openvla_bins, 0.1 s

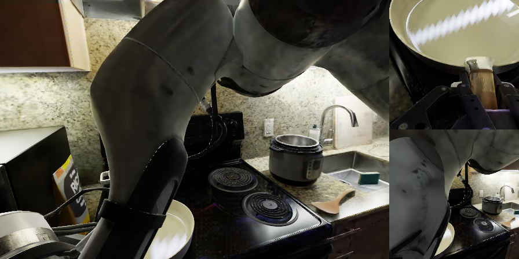R -189 324 411, 22 42 88, 96 6 -27, 29. Camera 534, -3 -97 -26

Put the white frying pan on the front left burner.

128 131 129 128 128 128 2
